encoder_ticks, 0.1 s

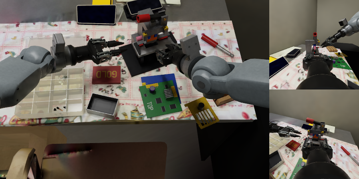R joints 43 49 -100 97 110 0 24, 668 -121 129, 76 28 -59, 37 -93 4, 43. L joints 156 65 -81 -45 -106 -27 52, 686 15 125, 30 -93 -22, -95 -30 0, 30. Camera 111 13 876, 47 -3 -88, -7 -100 0
2541,2602,908,3150,3298,2052,2324,43,3827,2789,1127,1540,843,1739,2637,30

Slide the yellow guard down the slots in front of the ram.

2585,2579,880,3160,3286,1962,2264,42,3877,2778,1103,1582,819,1701,2674,30
